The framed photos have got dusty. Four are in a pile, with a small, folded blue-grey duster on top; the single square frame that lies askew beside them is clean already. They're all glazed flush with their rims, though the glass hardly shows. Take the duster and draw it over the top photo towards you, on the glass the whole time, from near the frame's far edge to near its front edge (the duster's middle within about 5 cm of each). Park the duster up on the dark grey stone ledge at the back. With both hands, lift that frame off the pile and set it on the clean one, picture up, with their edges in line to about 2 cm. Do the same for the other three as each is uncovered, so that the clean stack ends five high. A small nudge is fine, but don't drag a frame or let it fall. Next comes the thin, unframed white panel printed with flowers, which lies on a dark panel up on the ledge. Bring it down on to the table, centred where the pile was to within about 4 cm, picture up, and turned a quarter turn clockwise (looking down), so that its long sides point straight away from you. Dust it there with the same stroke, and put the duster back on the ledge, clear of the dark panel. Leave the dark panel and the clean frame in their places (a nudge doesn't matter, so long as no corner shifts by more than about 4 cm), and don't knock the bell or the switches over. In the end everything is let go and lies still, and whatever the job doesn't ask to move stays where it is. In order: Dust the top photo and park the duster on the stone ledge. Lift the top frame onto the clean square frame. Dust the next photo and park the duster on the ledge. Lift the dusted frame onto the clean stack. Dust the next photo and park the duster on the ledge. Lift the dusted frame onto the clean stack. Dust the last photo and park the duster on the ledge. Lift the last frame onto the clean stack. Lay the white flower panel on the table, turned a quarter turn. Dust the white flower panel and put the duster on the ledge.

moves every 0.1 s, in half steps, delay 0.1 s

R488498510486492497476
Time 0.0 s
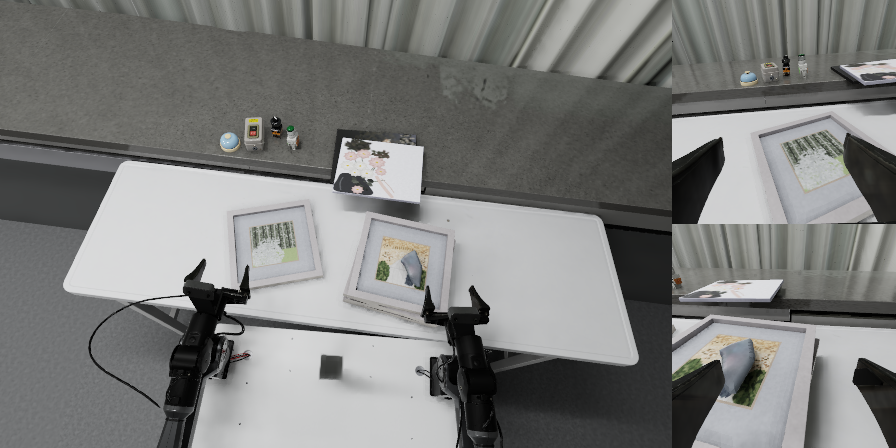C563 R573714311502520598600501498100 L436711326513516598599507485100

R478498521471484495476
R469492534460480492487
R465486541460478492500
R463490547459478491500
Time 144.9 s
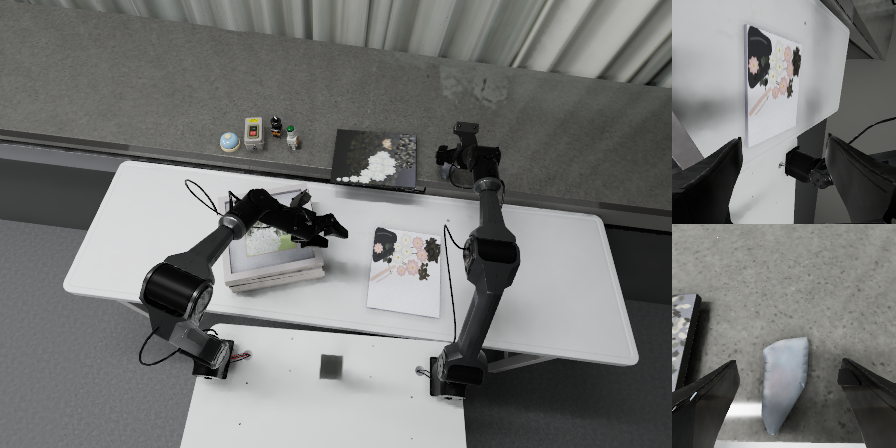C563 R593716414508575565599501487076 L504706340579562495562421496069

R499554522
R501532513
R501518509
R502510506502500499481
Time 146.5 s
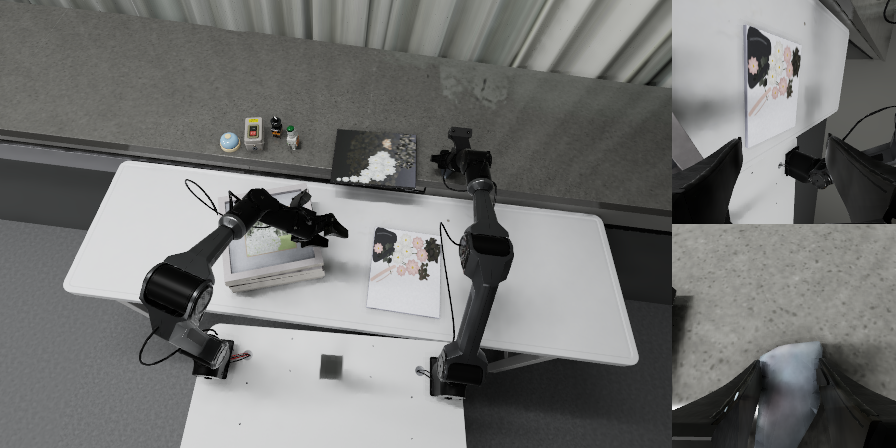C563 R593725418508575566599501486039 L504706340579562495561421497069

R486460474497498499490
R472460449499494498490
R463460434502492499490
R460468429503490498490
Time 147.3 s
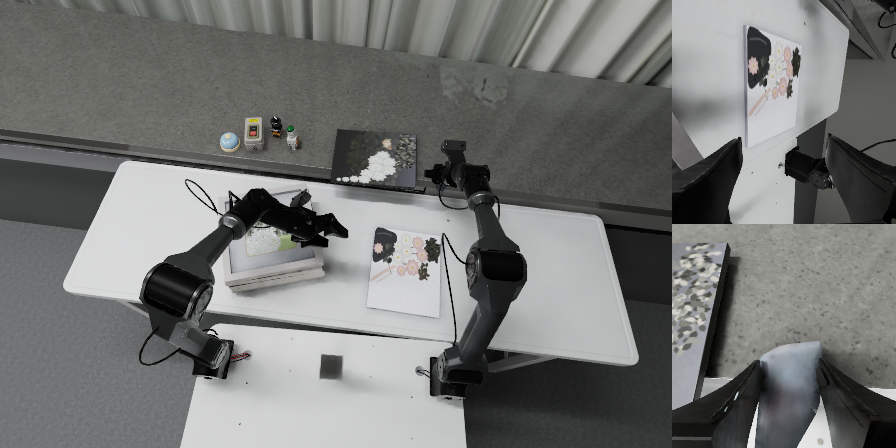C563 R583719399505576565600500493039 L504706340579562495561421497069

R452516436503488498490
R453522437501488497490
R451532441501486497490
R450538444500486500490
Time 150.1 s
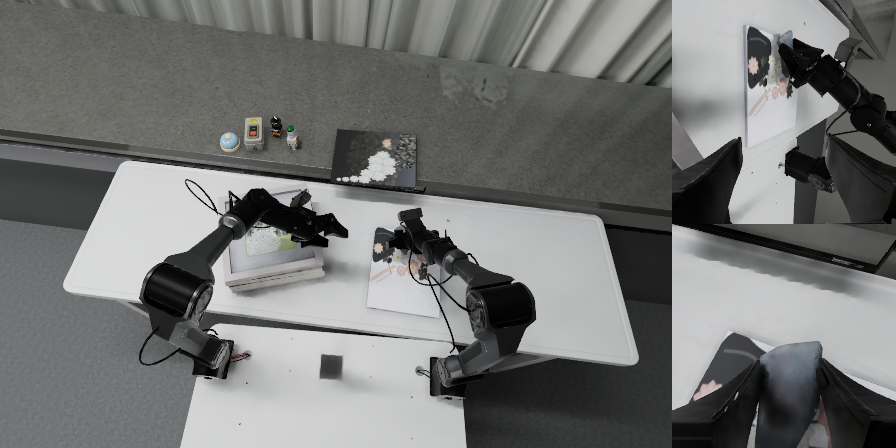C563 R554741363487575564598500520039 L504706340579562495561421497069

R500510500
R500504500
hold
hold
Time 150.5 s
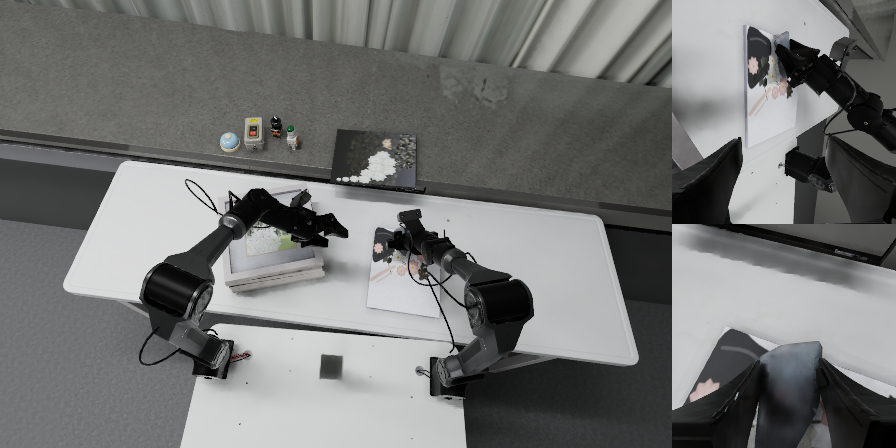C563 R554742363487576563598501520039 L504706340579562495561421497069

hold
R501514502
R502526506
R502538506
R502542506
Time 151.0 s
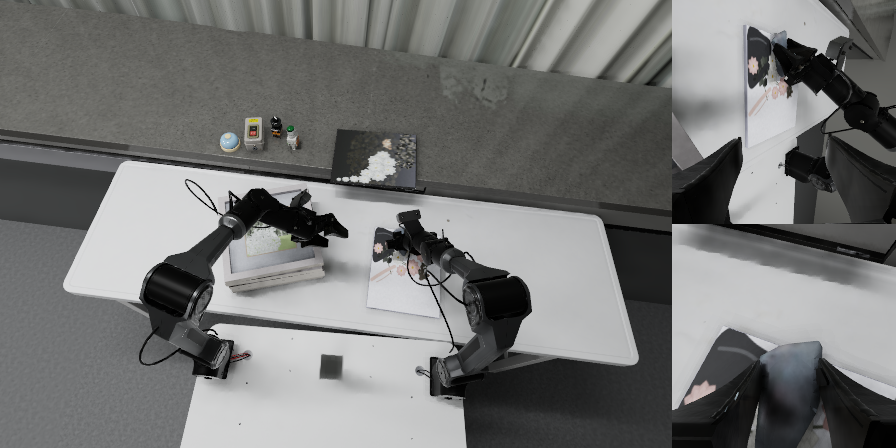C563 R554745363487576563598501520039 L504706340579562495561421497069

R502534499
R501538487
R500540467492498498490
R499538449489496498490
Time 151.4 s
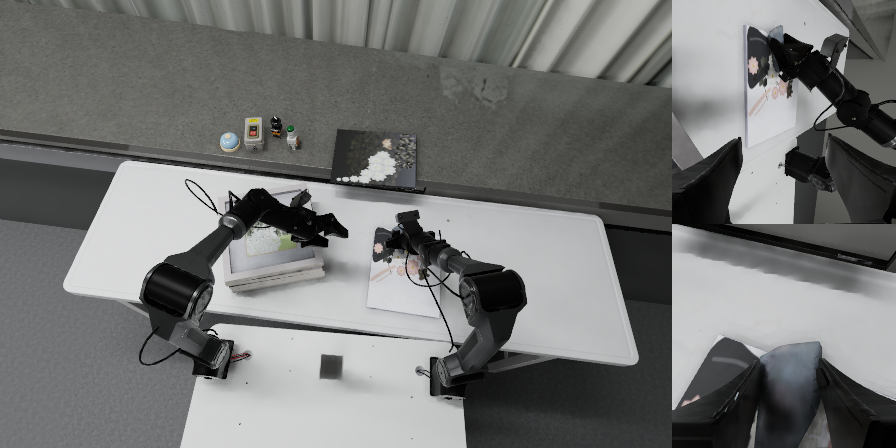C563 R553746366486572568598501520039 L504706340579562495561421497069

R496542419485494495490
R492546394481490496490
R491550380478488495490
R492550375478488495490
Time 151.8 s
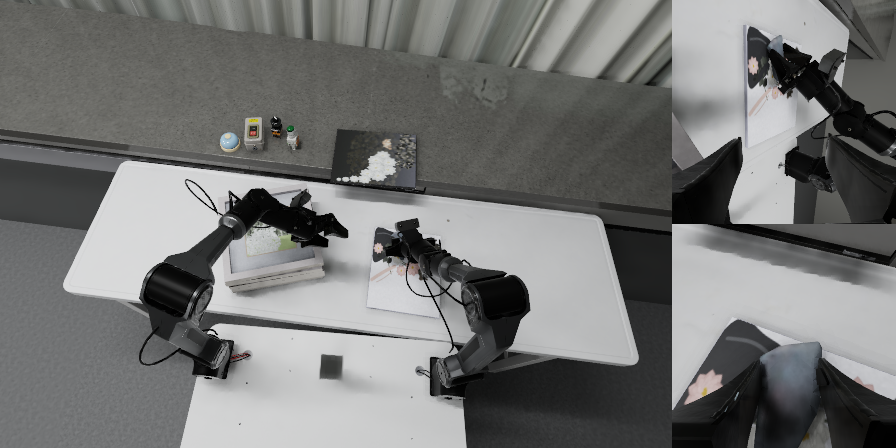C563 R552746359484570569597500523039 L504706340579562495561421497069

R492552371478488495490
R492552371477486493490
R493554369474484493490
R494554367474484493490
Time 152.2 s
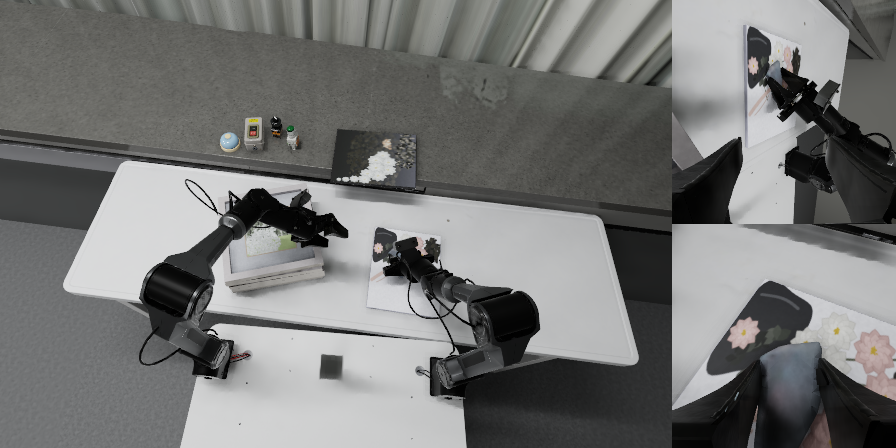C563 R549746345479570569596500530039 L504706340579562495561421497069

R496556366474484493490
R496556363473480491490
R499556363472480489490
R501558362471478488490
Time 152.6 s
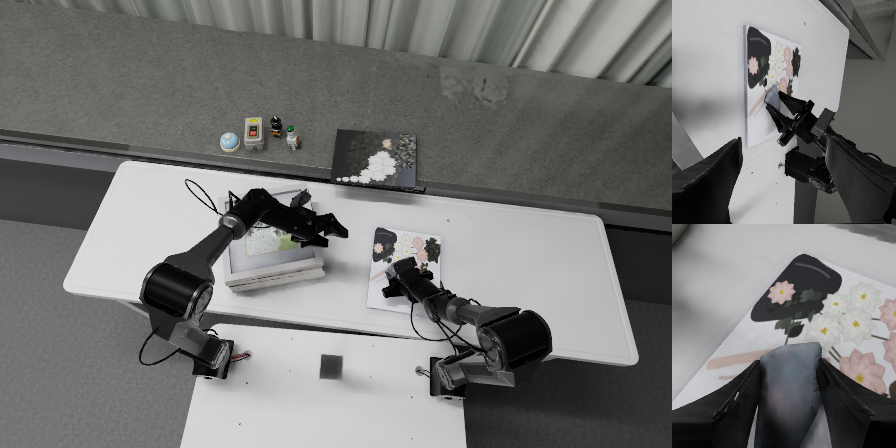C563 R546746331472569567592500539039 L504706340579562495561421497069

R503558373471480488490
R507556384471482488490
R514534410471488488490
R518510432473492487490
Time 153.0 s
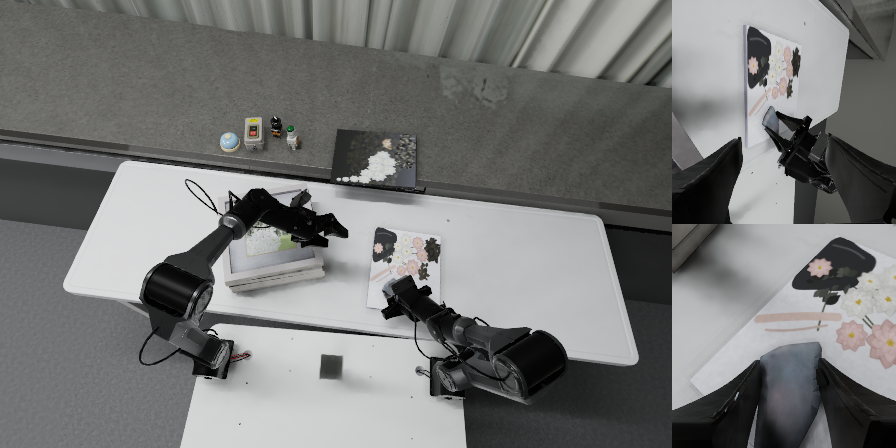C563 R543746320466569564588500548039 L504706340579562495561421497069

R519486462474500485490
R515464493481502488490
R516456533489510490490
R524462556492516491490
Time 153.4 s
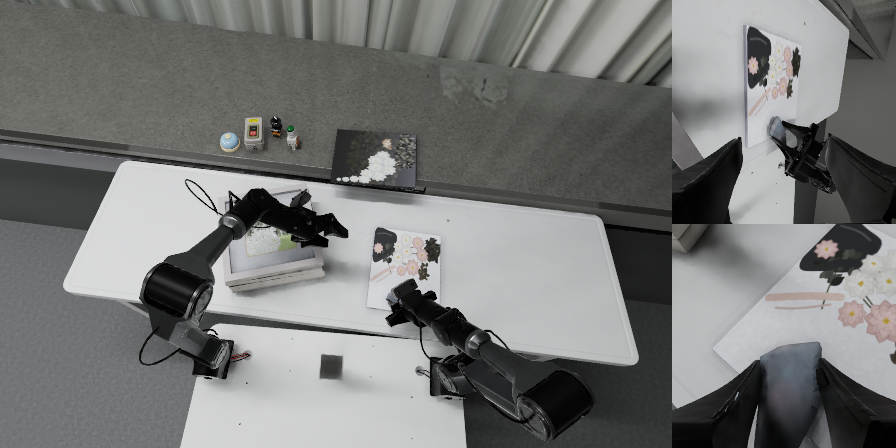C563 R545742314468576556587500549039 L504706340579562495561421497069

R529470569492520491490
R524486549491514494490
R527492549491514494490
R531490556490514492490
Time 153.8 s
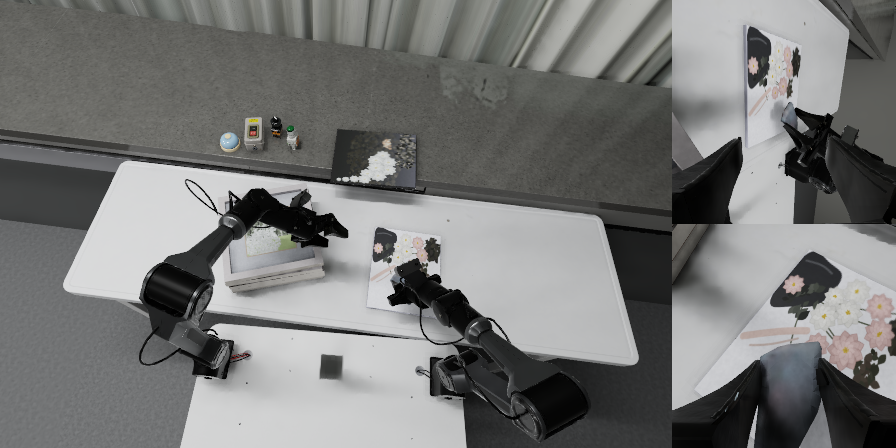C563 R547735324474577559591499542039 L504706340579562495561421497069

R534484569491516494490
R535480575492518495490
R537482574492518495490
R539482573491518496490
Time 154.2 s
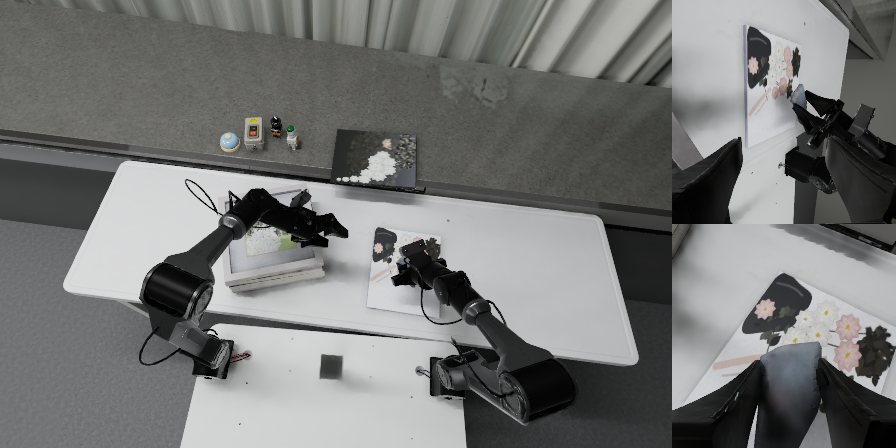C563 R551731334480577560594496535039 L504706340579562495561421497069

R539482573492518498490
R541482573493516497490
R541482573493516497490
R544480574493514497490
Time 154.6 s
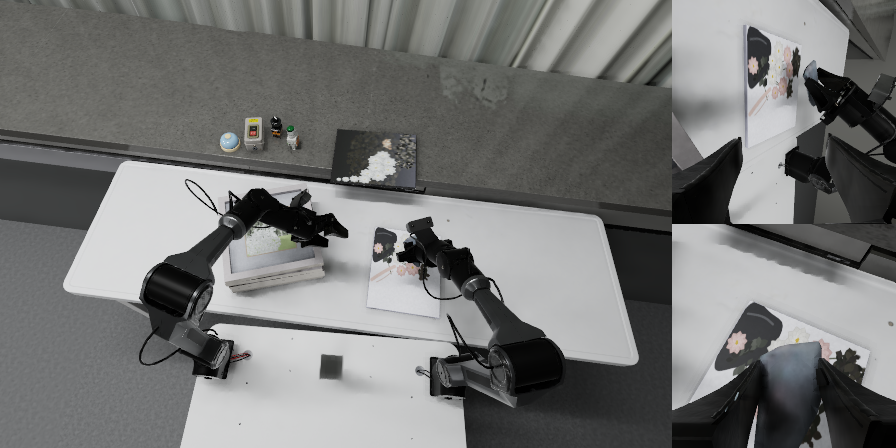C563 R557725348487578561597497525039 L504706340579562495561421497069

R544480574494514499490
R546480573494514499490
R544480574496514500490
R544480574498514501490
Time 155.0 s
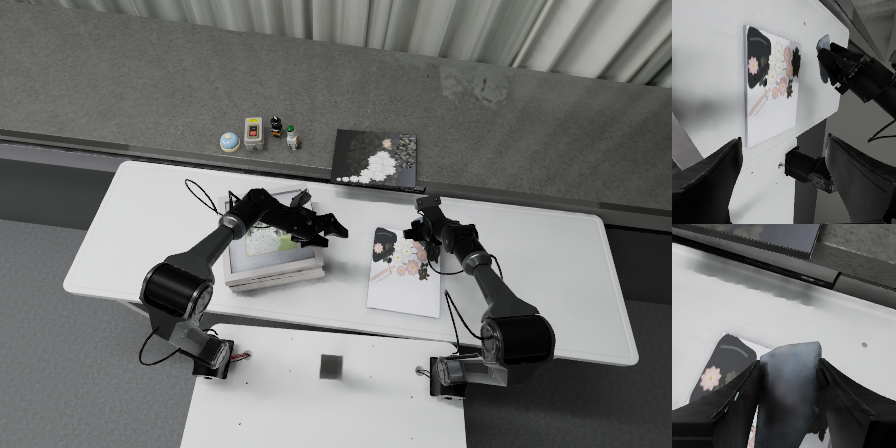C563 R563721361492579561598496518039 L504706340579562495561421497069

R546478573498514501490
R546478573498514501490
R546476573498514501490
R548474572501514502490
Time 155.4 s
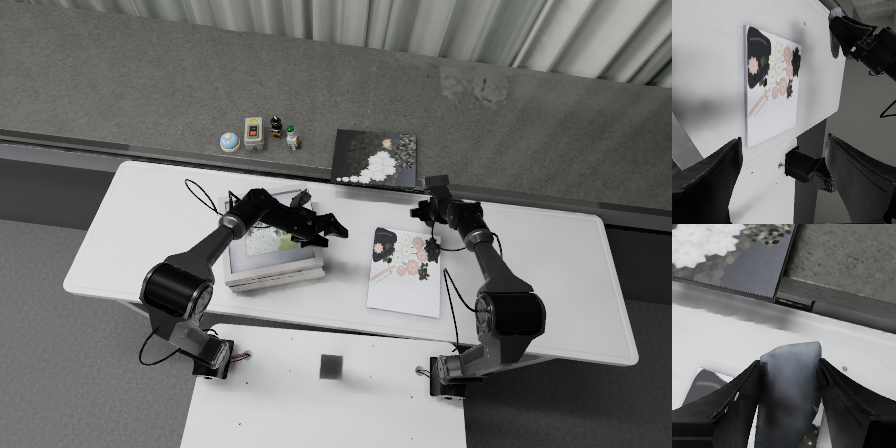C563 R569719373495579562599496512039 L504706340579562495561421497069

R549474571501514502490
R550472572504514502490
R550470572504516502490
R552470571504516502490
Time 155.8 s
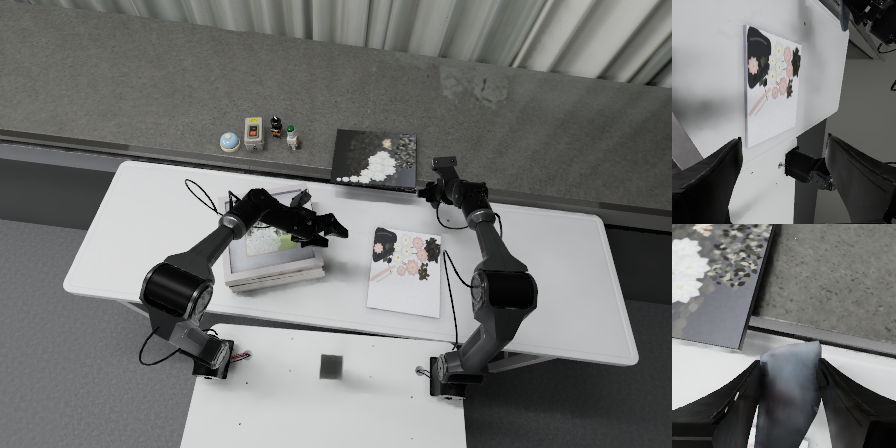C563 R576717387499578563600497505039 L504706340579562495561421497069

R552468571504516502490
R555466569506514501490
R555464569508514502490
R557462568510514501490
